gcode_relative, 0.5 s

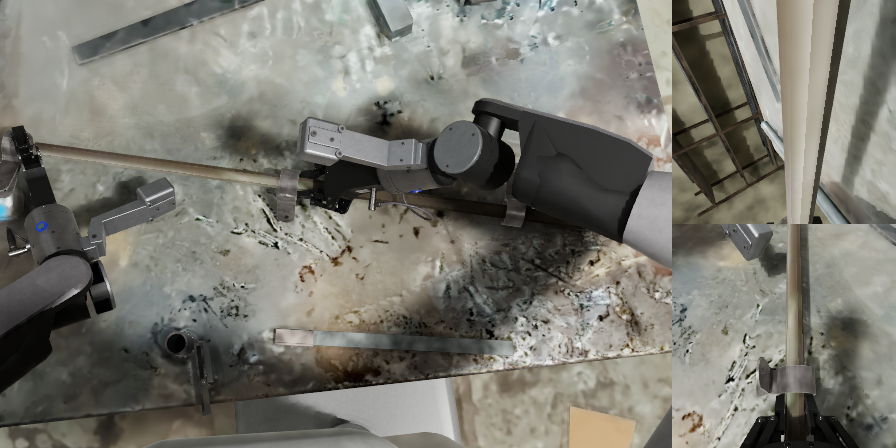R 406 2 53, 16 73 -66, 98 -22 0, 20. L 491 375 91, 86 40 -32, -42 20 -89, 36. Camera 139 -37 873, 24 1 -97, -10 -99 -4

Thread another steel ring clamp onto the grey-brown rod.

T1 G91 G1 X0.0 Y0.0 Z0.0 A0.0 B0.0 C0.0 S0.0
T2 G91 G1 X-1.6 Y-8.2 Z-2.1 A-0.3 B0.3 C-0.1 S0.0
